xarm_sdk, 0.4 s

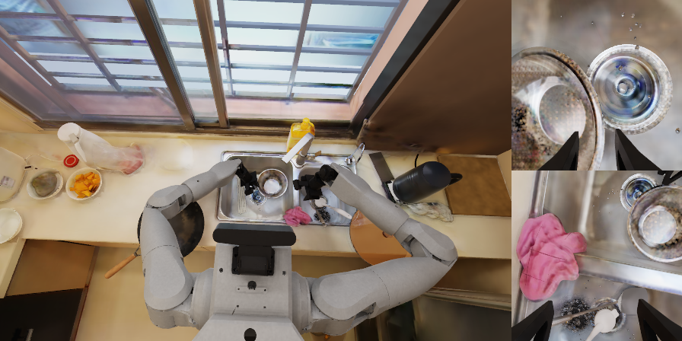R 434 -233 118, -15 35 -93, 98 19 -8, 69. L 525 -2 -106, -25 -51 -82, -26 85 -46, 29. Camera 76 2 1281, 37 0 -93, 4 -100 1
right.set_servo_cartesian([433.9, -232.6, 118.4, -174.8, -21.6, 98.8])
right.set_gripper_position(650)
left.set_servo_cartesian([525.2, -1.8, -105.8, -151.0, -20.0, -173.8])
left.set_gripper_position(271)

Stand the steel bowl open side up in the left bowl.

right.set_servo_cartesian([434.0, -232.7, 118.4, -174.7, -21.6, 98.8])
right.set_gripper_position(659)
left.set_servo_cartesian([513.2, 17.9, -4.3, -150.9, -19.8, -173.1])
left.set_gripper_position(664)
